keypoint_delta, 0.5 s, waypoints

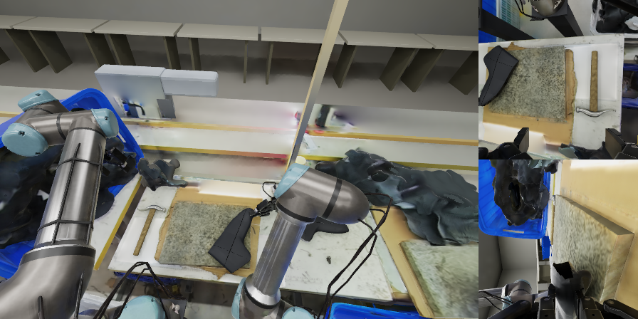R 85 912 482, -92 17 -35, 17 98 5, 23. L -430 596 475, 32 95 -2, -94 33 6, 87. Camera 986, 2 73 68, 100 -2 0

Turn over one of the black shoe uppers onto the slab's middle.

R503500493501523509493477507 L500500500496502500504499500
